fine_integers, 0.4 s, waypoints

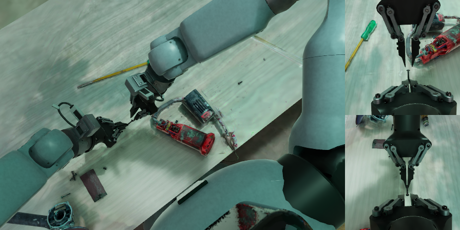R 371 -4 105, 0 50 -87, 100 0 0, 13. L 372 29 80, 0 -57 -82, -100 0 -1, 4. Camera 143 17 1011, 18 -13 -98, -60 -80 0
37124,-379,10480,-19289,-19286,-5111,1328,37204,2902,7974,18713,-18789,5945,408

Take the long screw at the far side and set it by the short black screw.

37429,618,8021,-19313,-19286,-5119,1066,37213,2896,7982,18721,-18788,5938,0
